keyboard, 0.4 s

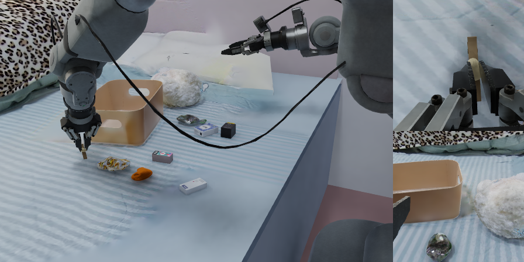R 87 270 1258, -93 25 28, 29 1 96, 100. L -291 456 955, -16 88 44, 93 -1 36, 8. Camera 499, 0 39 92, 100 0 0

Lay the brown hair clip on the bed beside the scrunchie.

L> f20 w3 x8
